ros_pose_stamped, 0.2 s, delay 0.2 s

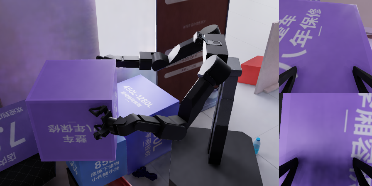R 668 86 930, 25 97 6, 10 4 -99, 100. L 572 500 923, 92 -38 -11, 14 5 99, 100. Camera 202 1562 1825, 12 -82 -56, -99 -14 0
right_pose: {position: {x: 0.6683, y: 0.0859, z: 0.9302}, orientation: {x: -0.682, y: 0.060, z: -0.123, w: 0.718}}
right_gripper: {position: 0.0995}
left_pose: {position: {x: 0.5718, y: 0.5004, z: 0.9231}, orientation: {x: 0.600, y: 0.443, z: 0.343, w: 0.572}}
left_gripper: {position: 0.0995}

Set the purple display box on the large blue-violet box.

right_pose: {position: {x: 0.6543, y: 0.1163, z: 0.9334}, orientation: {x: -0.684, y: 0.036, z: -0.110, w: 0.720}}
right_gripper: {position: 0.0992}
left_pose: {position: {x: 0.5773, y: 0.4673, z: 0.9257}, orientation: {x: 0.615, y: 0.417, z: 0.328, w: 0.584}}
left_gripper: {position: 0.0993}
